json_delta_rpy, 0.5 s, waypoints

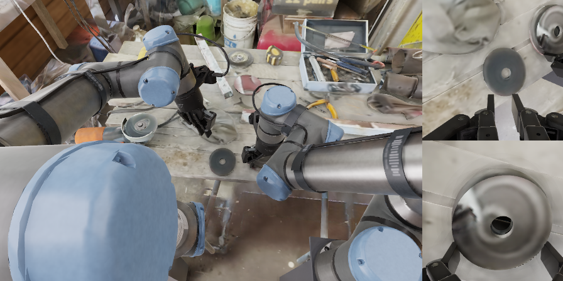R 297 -69 15, 0 0 -100, 26 -96 0, 86. L 322 123 134, -13 -28 -95, -41 -86 31, 21. Camera -114 9 764, 54 12 -83, 13 -99 -6

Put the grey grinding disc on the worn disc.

{"right": {"position": {"x": -1.0, "y": -1.1, "z": -3.0}, "rotation": {"roll": 0.0, "pitch": 0.0, "yaw": -0.6}, "grip": 1.00}, "left": {"position": {"x": 0.1, "y": 0.2, "z": 0.0}}}
